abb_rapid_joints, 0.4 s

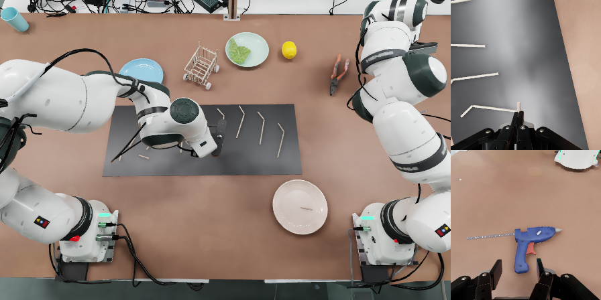R joints -145 -73 112 -77 37 76 133, 527 -658 93, -66 -15 -74, -22 98 0, 54. L joints -28 8 -28 -145 23 156 25, 273 126 87, 14 -4 -99, -97 21 -15, 3. Camera -105 33 1017, 36 0 -93, 1 -100 0
T_ROB_R: MoveAbsJ [-145.1,-73.1,112.0,-77.0,36.9,76.4,132.8], vmax, fine, tool0;
T_ROB_R: g_MoveTo 54.4;
T_ROB_L: MoveAbsJ [-28.4,7.8,-28.4,-145.3,23.5,156.1,24.8], vmax, fine, tool0;
T_ROB_L: g_MoveTo 3.3;

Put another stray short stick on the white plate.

T_ROB_R: g_MoveTo 53.9;
T_ROB_L: MoveAbsJ [-36.6,14.3,-28.6,-135.7,30.4,150.0,10.9], vmax, fine, tool0;
T_ROB_L: g_MoveTo 0.2;
